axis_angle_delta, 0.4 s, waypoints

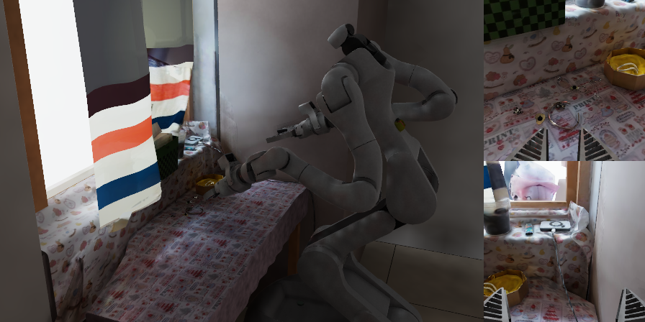R 334 -275 217, 93 -4 -37, -4 -100 1, 119. L 436 142 99, 71 -39 -59, -50 -87 -2, 32. Camera -281 1666 847, 34 -87 -34, -93 -36 0

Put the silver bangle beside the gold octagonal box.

left position: 6.6 -6.8 -7.2; rotation: 0.27 0.42 -0.87 18.2; gripper: 3.4
